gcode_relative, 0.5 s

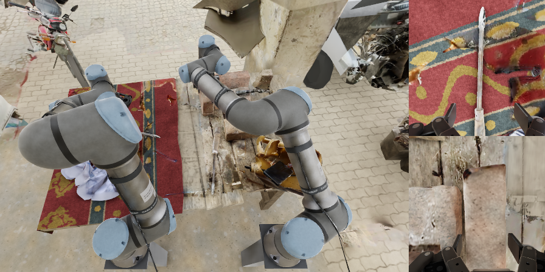R 776 -3 88, -1 0 -100, -13 99 0, 72. L 558 426 102, 0 0 -100, -98 20 0, 88. Camera -106 16 990, 54 -1 -84, 0 -100 1

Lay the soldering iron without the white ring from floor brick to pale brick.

T1 G91 G1 X0.5 Y-0.1 Z6.2 A0.0 B-0.1 C0.0 S72.5
